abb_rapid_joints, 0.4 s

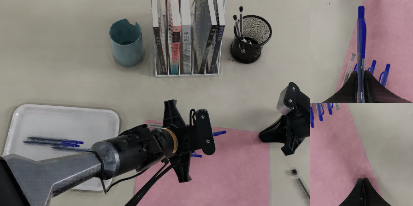R joints -18 119 -54 49 62 -110, 288 -241 14, -5 69 -72, 80 -40 -44, 0. L joints -56 107 -59 9 11 21, 264 -62 68, 35 -43 -83, -94 -18 -30, 7. Camera 3 -4 853, 40 2 -92, 1 -100 -2
T_ROB_R: MoveAbsJ [-18.2,119.2,-53.6,49.1,61.7,-109.9], vmax, fine, tool0;
T_ROB_R: g_MoveTo 0.0;
T_ROB_L: MoveAbsJ [-55.8,107.4,-58.9,8.8,11.4,21.1], vmax, fine, tool0;
T_ROB_L: g_MoveTo 7.3;

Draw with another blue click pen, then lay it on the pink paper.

T_ROB_R: MoveAbsJ [-18.0,119.4,-53.4,48.7,60.5,-109.8], vmax, fine, tool0;
T_ROB_L: MoveAbsJ [-55.4,109.3,-68.0,0.7,38.1,38.2], vmax, fine, tool0;
T_ROB_L: g_MoveTo 0.0;
